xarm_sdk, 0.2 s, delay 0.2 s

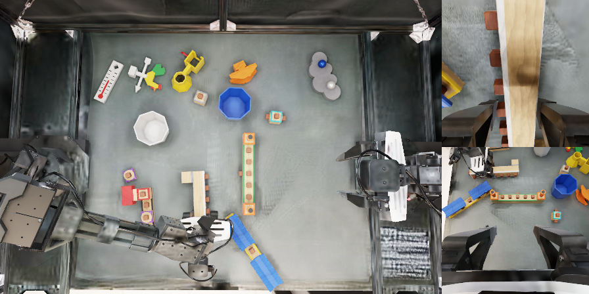R -6 -235 273, -1 57 -82, 100 0 -2, 55. L -112 55 19, 18 0 -98, -2 100 0, 42. Camera -8 10 864, 10 -1 -100, 1 -100 1
right.set_servo_cartesian([-5.6, -234.5, 273.2, -179.0, -34.8, 89.5])
right.set_gripper_position(771)
left.set_servo_cartesian([-111.7, 55.0, 18.6, -179.8, 10.1, -178.6])
left.set_gripper_position(581)

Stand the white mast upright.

right.set_servo_cartesian([-5.7, -234.6, 273.0, -178.9, -34.8, 89.5])
right.set_gripper_position(774)
left.set_servo_cartesian([-109.2, 46.1, 83.4, -174.8, 8.1, -176.6])
left.set_gripper_position(401)
